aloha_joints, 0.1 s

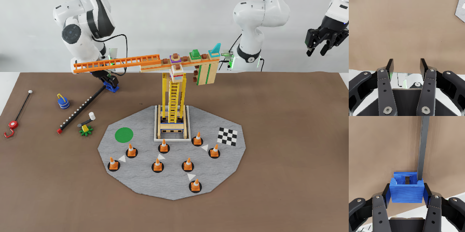R joints 27 -29 -16 -169 8 131 43, 249 -293 40, -23 18 -96, -55 -83 -2, 56. L joints -9 -37 16 -132 8 97 2, 354 505 316, 0 0 -100, 7 -100 0, 50. Camera 1055 -45 890, -59 4 -81, 3 100 3
[-0.150, -0.648, 0.272, -2.303, 0.143, 1.687, 0.032, 0.57, 0.476, -0.502, -0.271, -2.941, 0.135, 2.282, 0.755, 0.64]

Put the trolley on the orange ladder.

[-0.150, -0.648, 0.272, -2.303, 0.143, 1.687, 0.032, 0.57, 0.480, -0.472, -0.277, -2.936, 0.137, 2.292, 0.748, 0.61]
